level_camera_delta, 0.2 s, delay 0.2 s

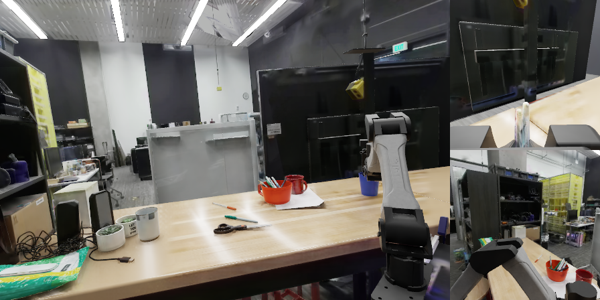R 637 235 1006, 45 -8 89, 89 0 -45, 16. Camera 359, -1 11 99, 100 8 0

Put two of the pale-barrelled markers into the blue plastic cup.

R500505495500501499494
